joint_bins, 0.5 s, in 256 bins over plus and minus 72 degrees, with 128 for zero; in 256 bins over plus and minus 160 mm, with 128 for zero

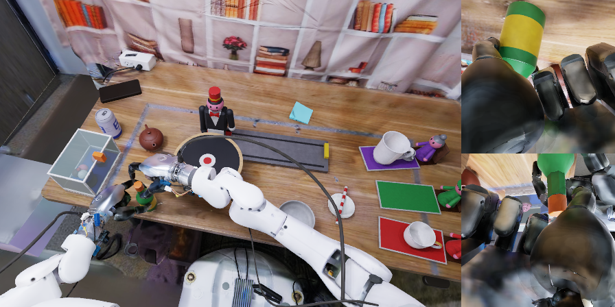R joints -25 -8 -66 -92 -41 -5 22, 357 350 136, -38 67 -64, -75 -62 -20, 52, tips 40 -137 241, 40 -200 241, 36 -145 142, 59 -145 137, 72 -151 118. L joints 115 56 -11 -114 5 -2 28, 353 353 56, 37 -54 -75, 83 56 1, 49, tips -47 145 226, -48 207 224, -21 160 127, 2 159 126, 18 171 111. Camera 30 28 884, 54 9 -84, 16 -99 0

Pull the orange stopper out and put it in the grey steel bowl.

128 128 128 128 128 128 128 0 132 117 125 131 141 125 128 128 128 128 128 128 128 128 128 128 128 128 128 128 128 128 6 128 128 128 128 128 128 128 128 128 128 128 128 128 128 128
